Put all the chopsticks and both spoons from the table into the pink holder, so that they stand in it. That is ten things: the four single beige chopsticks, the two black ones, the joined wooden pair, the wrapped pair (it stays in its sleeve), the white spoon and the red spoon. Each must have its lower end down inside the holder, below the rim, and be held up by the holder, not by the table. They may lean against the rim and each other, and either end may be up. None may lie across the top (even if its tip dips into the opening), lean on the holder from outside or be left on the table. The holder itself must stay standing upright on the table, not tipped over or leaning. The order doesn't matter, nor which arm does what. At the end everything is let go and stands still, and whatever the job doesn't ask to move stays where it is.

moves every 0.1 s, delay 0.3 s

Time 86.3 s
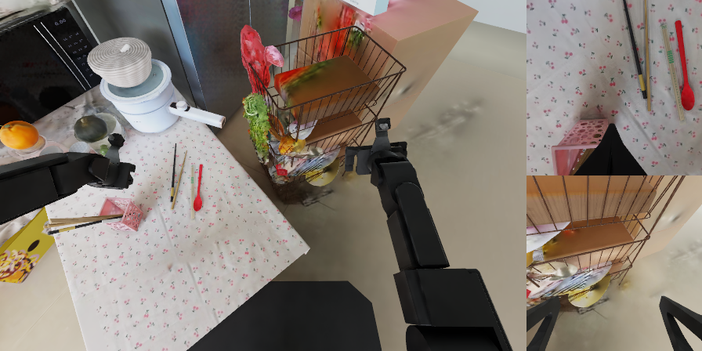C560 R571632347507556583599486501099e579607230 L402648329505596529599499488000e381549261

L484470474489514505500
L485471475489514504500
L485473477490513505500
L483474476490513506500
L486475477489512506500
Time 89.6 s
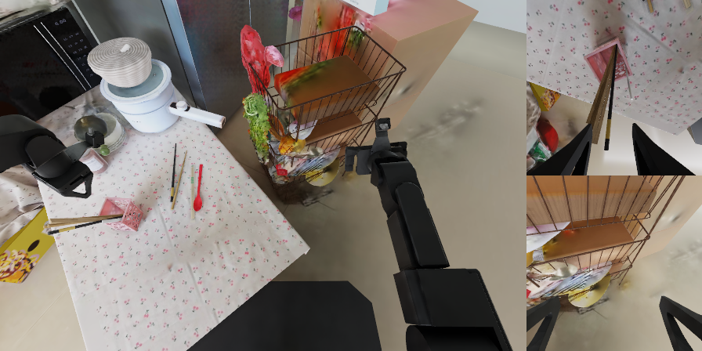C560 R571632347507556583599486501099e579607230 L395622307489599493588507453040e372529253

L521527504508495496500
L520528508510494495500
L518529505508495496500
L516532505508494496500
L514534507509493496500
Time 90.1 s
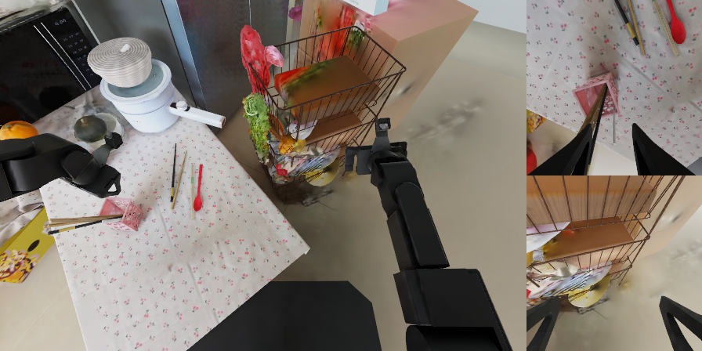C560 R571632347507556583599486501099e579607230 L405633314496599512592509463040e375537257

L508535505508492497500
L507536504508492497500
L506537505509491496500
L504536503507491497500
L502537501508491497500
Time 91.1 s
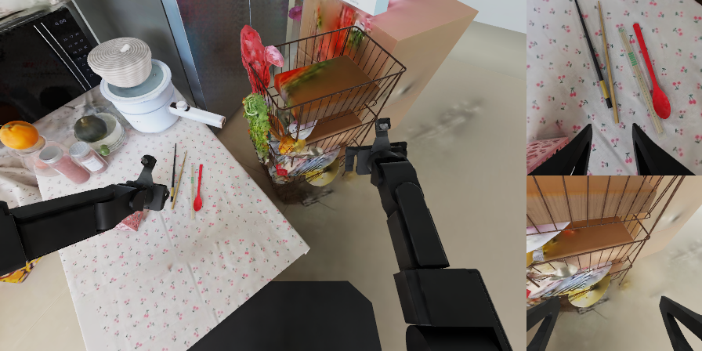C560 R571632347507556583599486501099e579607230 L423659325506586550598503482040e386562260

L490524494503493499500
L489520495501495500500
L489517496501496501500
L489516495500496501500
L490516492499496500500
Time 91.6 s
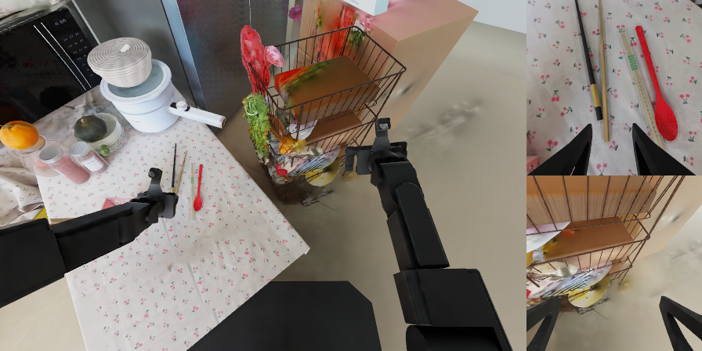C560 R571632347507556583599486501099e579607230 L426671327506578562600500491040e394574257

L490515493500496500500
L490516493500496501500
L491516493499497501500
L491512492499497500500
L489509493498497501500
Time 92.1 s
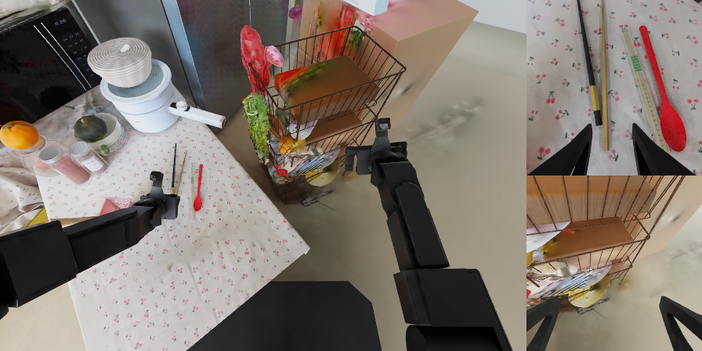C560 R571632347507556583599486501099e579607230 L425674328505576565600499494040e396577258

L488508492498497501500
L490507493498498501500
L490507493498498501500
L490506493
L492506494
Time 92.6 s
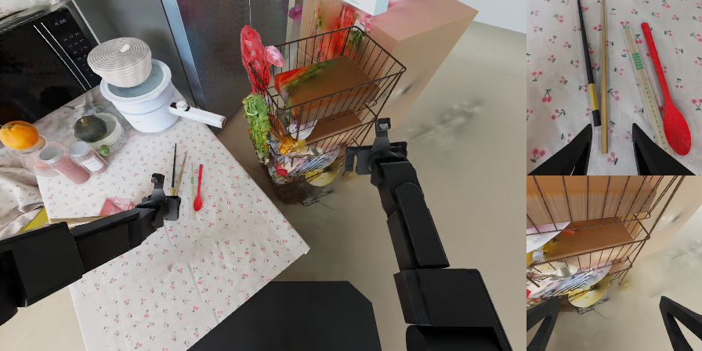C560 R571632347507556583599486501099e579607230 L426676328505575566600499494040e398578258

L495503496
L496501499
hold
L498501499
L498500499
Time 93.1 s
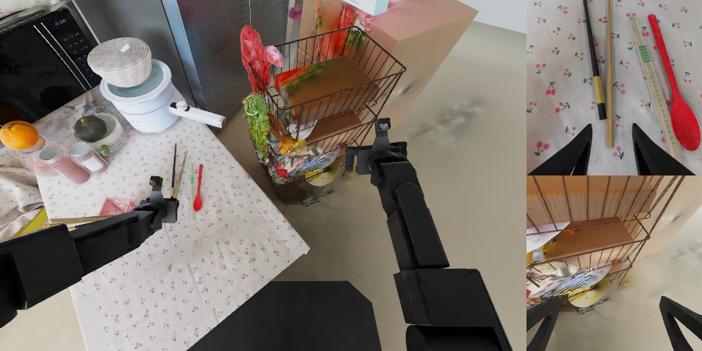C560 R571632347507556583599486501099e579607230 L424678326503576565600500496040e398579257

L498500499
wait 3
L500503500
L501506500500499500500
L500506499
L503507499
L506508500
L506508501
L505507501
L504506500
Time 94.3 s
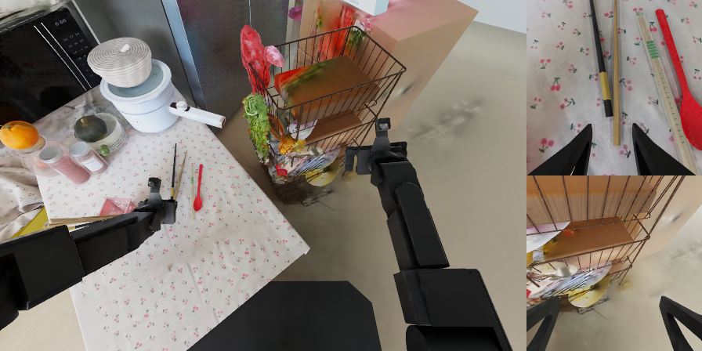C560 R571632347507556583599486501099e579607230 L422679325502577564600500497040e398579257

L504506500
L505506500
L506506500
L506506500
L505506500
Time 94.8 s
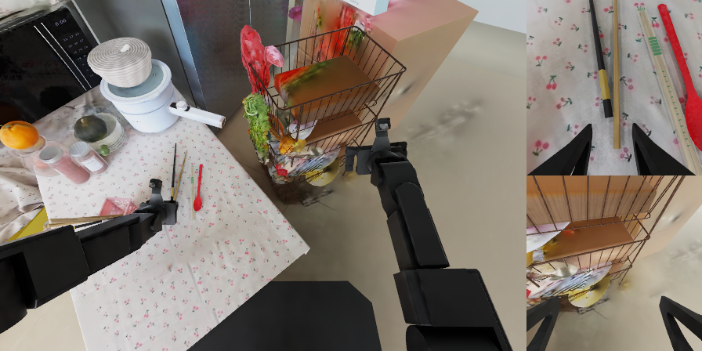C560 R571632347507556583599486501099e579607230 L422681325502577564600500497040e400581257

L505506500
L500500500
hold
hold
hold
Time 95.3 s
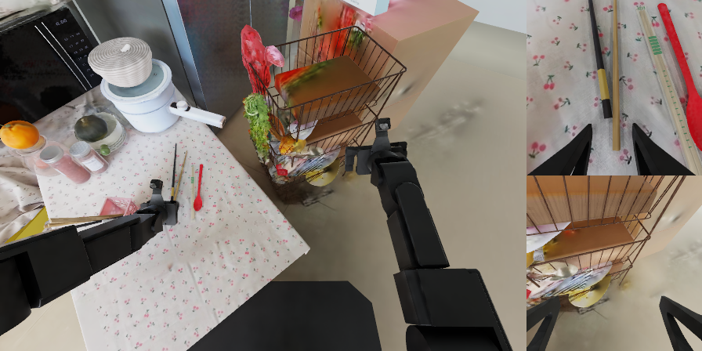C560 R573635347507556583599486501099e580609230 L424684326502576565600500497040e402583257

L501501500500500500460
L500501500500500500460
L502500500500501500475
L502500500500500500494
L501500500500500500495
L500500500500500500495
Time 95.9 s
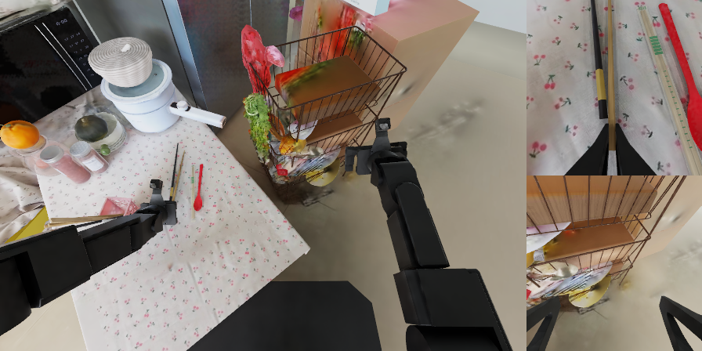C560 R573635347507556583599486501099e580609230 L424684326502576565600500497006e402583257

L500490500
L500480500
L497464498498502500495
L494455497495502500495
L492443496492505499495
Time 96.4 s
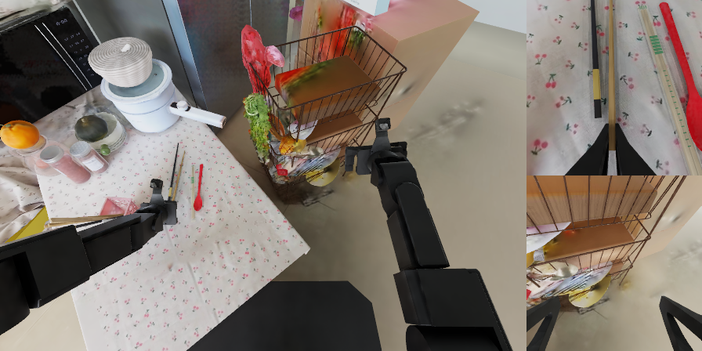C560 R573635347507556583599486501099e580609230 L424684325501577564600500498006e402583257

L491436498490508499495
L486434498490510500495
L481439491489511500495e468450486
L477445485489512501495e472452482
L472446486490512502495
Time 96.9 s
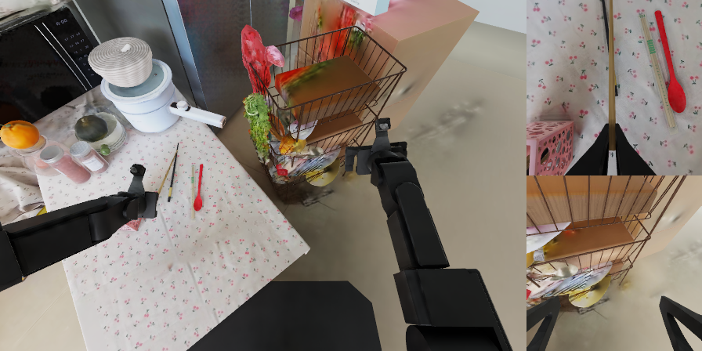C560 R573635347507556583599486501099e580609230 L418662320503588548600501492006e385565253

L468447487489513504495
L466448488490512505495
L466455483489512506495
L467458481488512507495
L466460484489511507495
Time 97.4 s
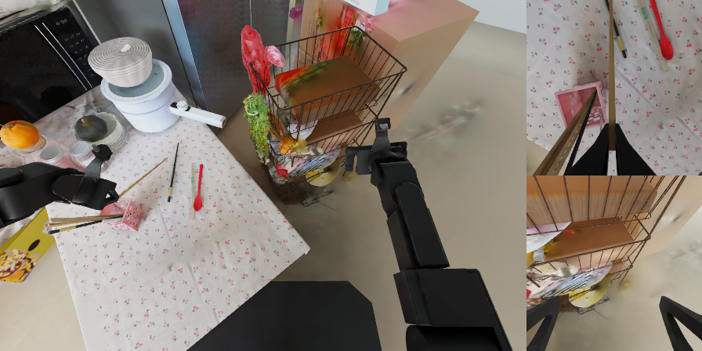C560 R573635347507556583599486501099e580609230 L406640310509597524596498472006e373543247

L468462485489511507495
L467465486489510509495
L467466488489509510495
L470469491488507511495
L473472494489505512495
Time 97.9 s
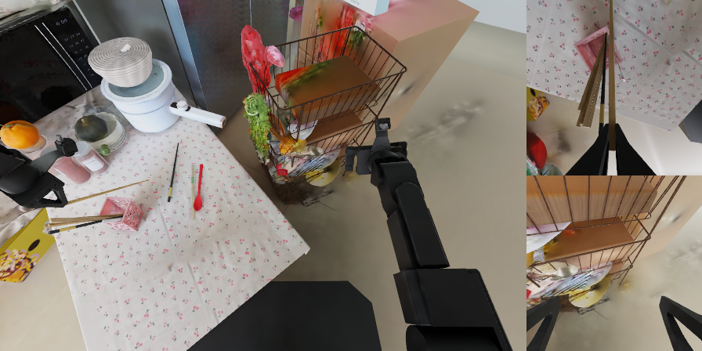C560 R573635347507556583599486501099e580609230 L391619297500600494586497449006e369527239

L483479498490503510495
L489485501491502509495
L496493505496501505495
L504500509
L503501506
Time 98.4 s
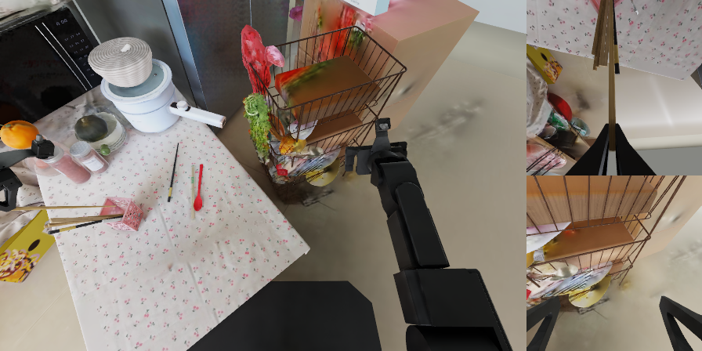C560 R573635347507556583599486501099e580609230 L380607290481594473580499440006e368523238

L502500505
L502500506
L502500506
L501500504
hold
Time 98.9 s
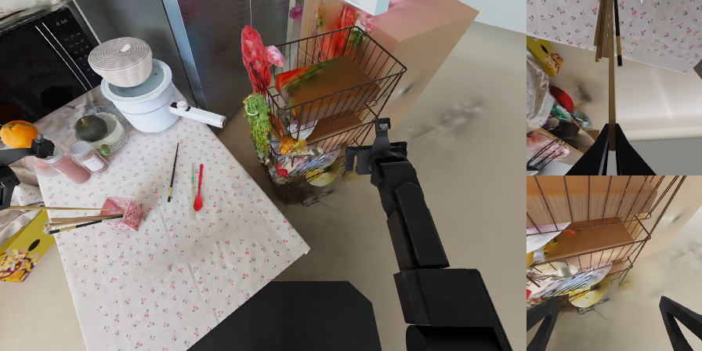C560 R573635347507556583599486501099e580609230 L378605290476592468579499439006e369523239

hold
hold
hold
hold
L507510508497500502495
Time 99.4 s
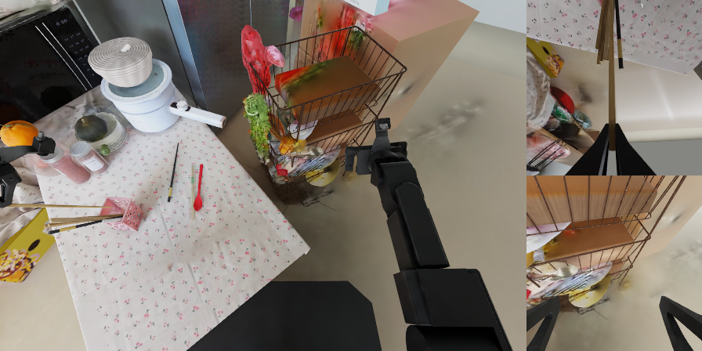C560 R573635347507556583599486501099e580609230 L379605291477592469579500439006e369524241

L513520516493500505495
L519528521492501506495
L518529519492501505495
L510523511493500504495
L506522510495499504495
L507524512496499504495
L508526508496499503495e520508532
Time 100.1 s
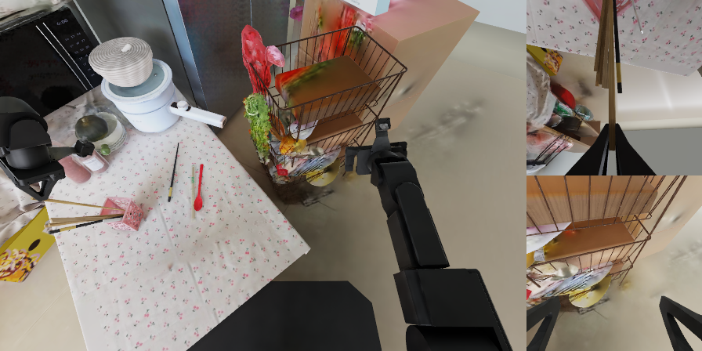C560 R573635347507556583599486501099e580609230 L386615299469586460579499438006e375527258

L507526502496500501495e519505528
L497511499497501503516
L496501501500499501516
L503500504504497499534
L509502508508495497524e502490504
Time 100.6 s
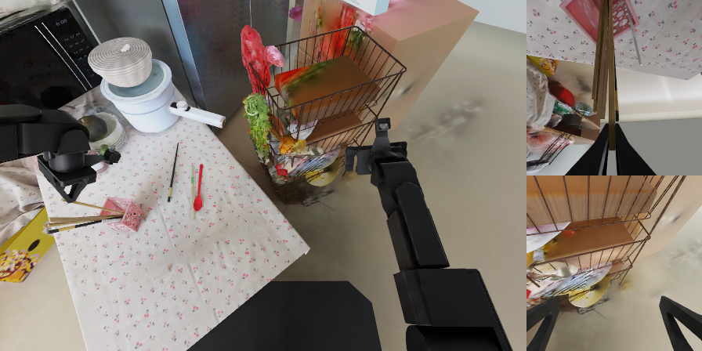C560 R573635347507556583599486501099e580609230 L390626303466582455579499438007e383531272

L515504512512494496513e501490503
L517504514513495497500
L526512513514495494500
L527515513515494493500
L526522508513494493500
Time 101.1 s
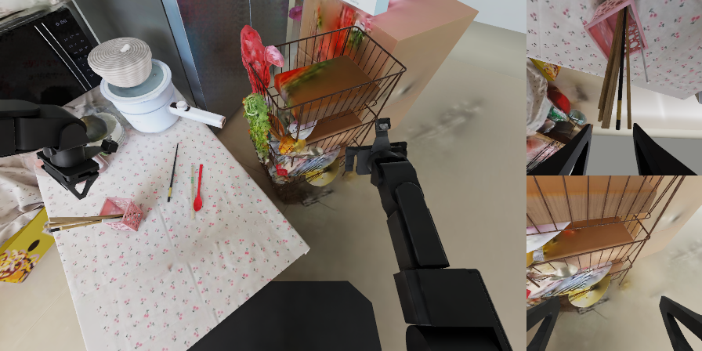C560 R573635347507556583599486501099e580609230 L391627309471589465585507447041e384529274

L526525507513495493500
L528527510513494493500
L530528509513494493500
L529531509513494493500
L527532506513494493500
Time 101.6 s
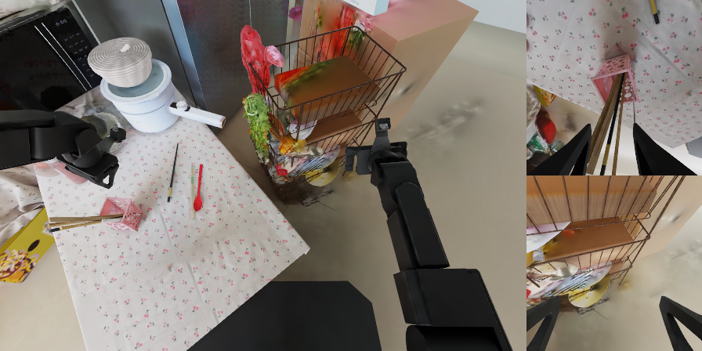C560 R573635347507556583599486501099e580609230 L399635319481598491591514462041e384533273

L523534507513493494500
L522535507513493494500
L517536508513492494500
L514536505513491494500
L510536505514491495500
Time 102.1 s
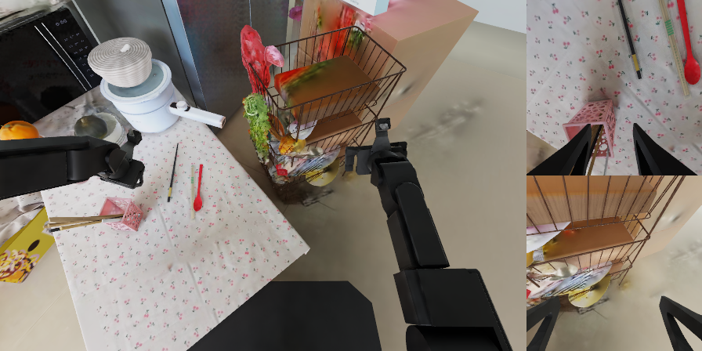C560 R573635347507556583599486501099e580609230 L410647326490598515596513475041e387543274

L511537503513491495500
L509537502512491495500
L507534501512492495500e514538486
L501524497507494497500e508527487
L498521495505493498500
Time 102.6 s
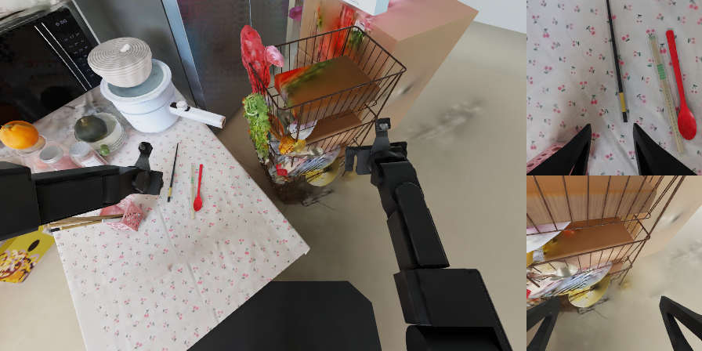C560 R573635347507556583599486501099e580609230 L418664334496589545599508493041e394560273

L499518499507494497500
L503519497507495496500
L502518492503496498500
L498515492501496499500
L498511496501497499500
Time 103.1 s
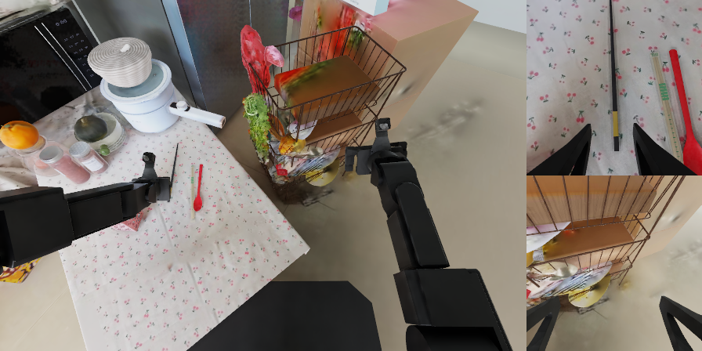C560 R571632347507556583599486501099e579607230 L418670337495580560600503503041e398568270

L499513495501498498500
L501514493
L499515492500497499500
L499513494501497499500
L500511493
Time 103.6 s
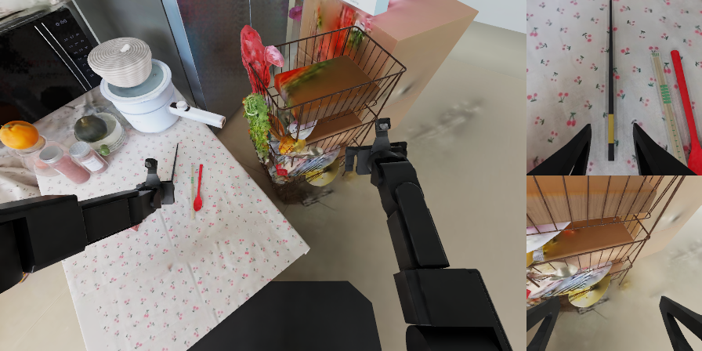C560 R571632347507556583599486501099e579607230 L419674337495577564600501506041e401573269

L500508492
L499505493
L499505493
L499505493
L499505493
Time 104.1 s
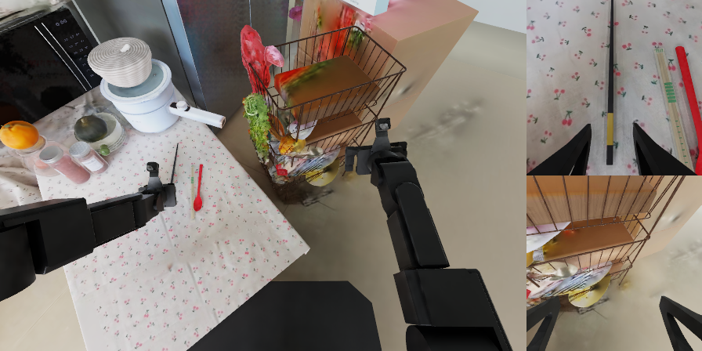C560 R571632347507556583599486501099e579607230 L419677337494576565600501508041e404575269

L499504495
L499502497
hold
hold
L500504498500501500500
L501506498500502500500
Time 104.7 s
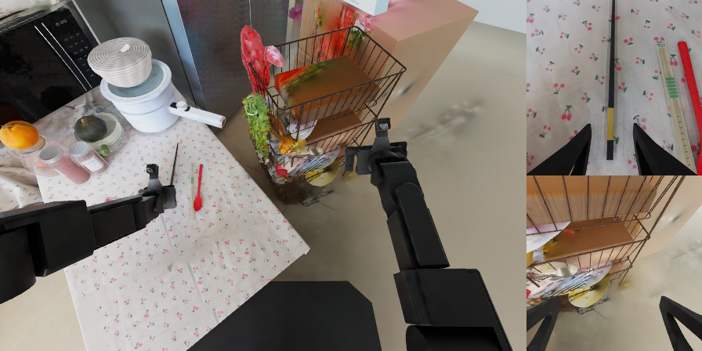C560 R571632347507556583599486501099e579607230 L419678336494576564600500509041e404576268

L499506498
L502507499
L505508500
L505508499
L503507499
L501506499
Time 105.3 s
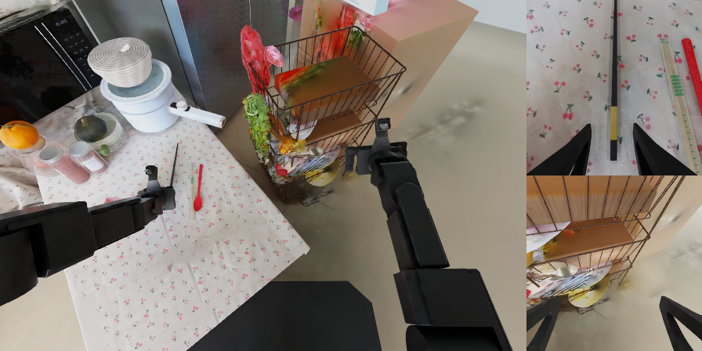C560 R571632347507556583599486501099e579607230 L418679336495576565600499508041e404577268

L501505499
L503505499
L503506499
L503506499
L503506499
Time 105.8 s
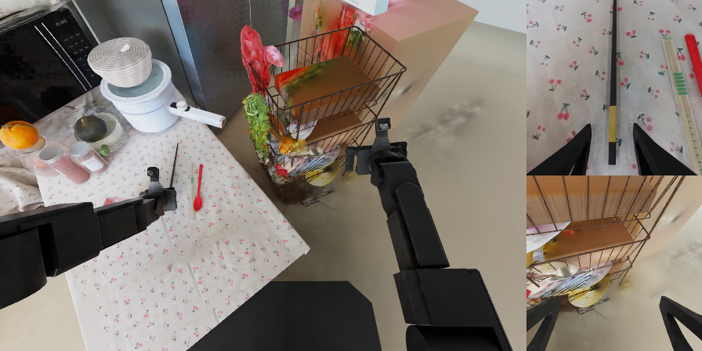C560 R571632347507556583599486501099e579607230 L418681336495576564600500508041e406578269

L500500500500500500500
hold
hold
hold
L501500500500501500460
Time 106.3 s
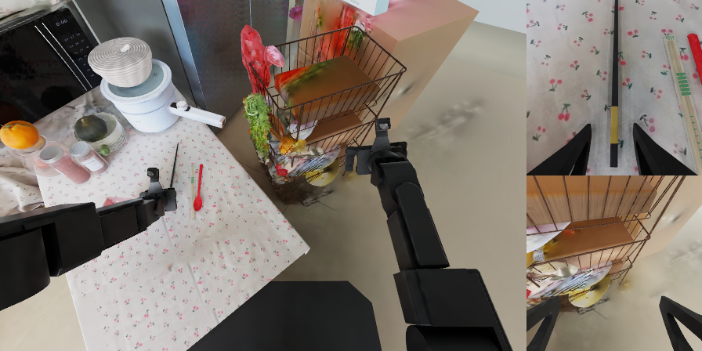C560 R573635347507556583599486501099e580609230 L420684336495576565600500508041e408581269

L501500500500501500460
L500500500500500500473
L500500500500500500493
L500500500500500500495
L500500500500500500495
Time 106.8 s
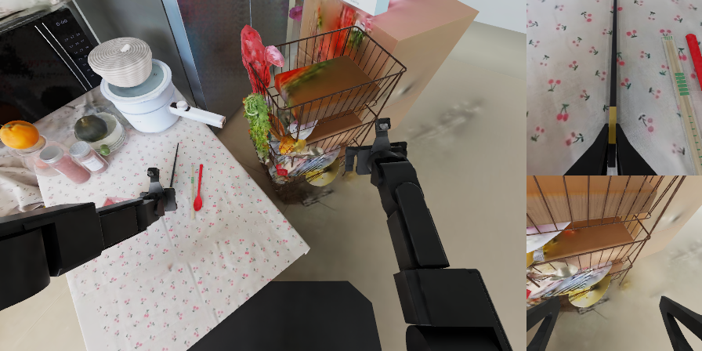C560 R573635347507556583599486501099e580609230 L420684336495576565600499508007e408581269

L500491500500501500495
L500481500499502501495
L497466500497503500495
L495457500496503499495
L493445501494506498495
